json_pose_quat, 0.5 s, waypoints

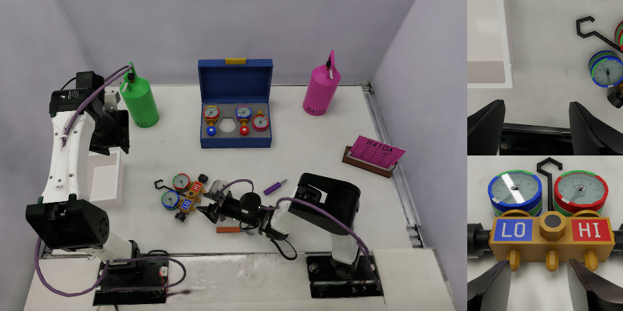R 196 104 60, 41 90 -14, 91 -41 3, 42. L 288 335 234, 32 3 -95, 10 -99 0, 47. Camera -173 20 939, 52 -1 -85, -2 -100 0
{"right": {"position": [0.196, 0.104, 0.060], "rotation": [0.346, -0.631, -0.416, -0.556], "gripper": 0.042}, "left": {"position": [0.288, 0.335, 0.234], "rotation": [0.009, -0.985, -0.051, -0.164], "gripper": 0.047}}

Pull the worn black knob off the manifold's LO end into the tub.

{"right": {"position": [0.202, 0.102, 0.082], "rotation": [0.359, -0.616, -0.388, -0.584]}, "left": {"position": [0.296, 0.334, 0.238], "rotation": [0.009, -0.981, -0.048, -0.188]}}
